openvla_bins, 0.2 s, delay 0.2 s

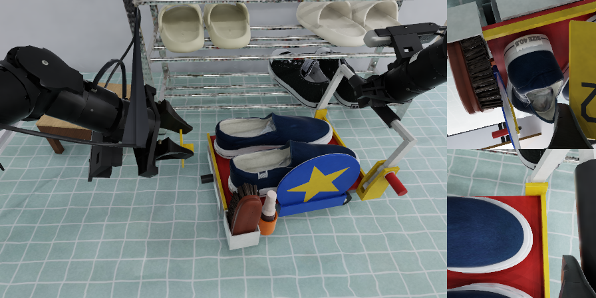R 284 -95 548, -10 16 98, 98 -15 13, 25. L -66 -12 467, 65 26 72, -11 -90 42, 39. Camera 538, -1 -69 -72

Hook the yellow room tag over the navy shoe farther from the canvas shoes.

128 128 128 128 128 128 66 141 122 126 111 129 122 0
